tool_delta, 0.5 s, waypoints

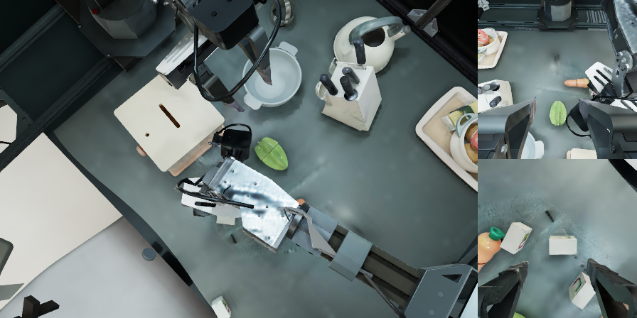R -20 641 -17, -1 98 -18, -99 1 12, 63. L 16 442 150, 57 61 -55, -69 -1 -72, 50. Camera 713, 0 99 13, 100 0 0

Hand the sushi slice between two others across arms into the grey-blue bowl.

R514509520499500499500 L500500500500500500499
